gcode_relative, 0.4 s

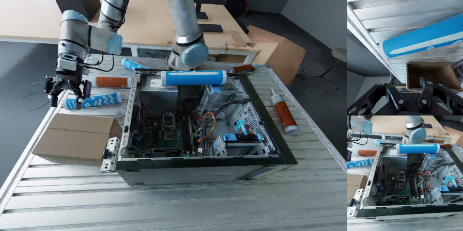R 413 -443 88, 81 -8 -58, 10 100 0, 76. Camera 737 -123 486, -60 11 -80, 5 99 10

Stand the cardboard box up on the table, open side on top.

G91 G1 X17.1 Y-0.5 Z-11.6 A0.1 B0.1 C-0.1 S55.0
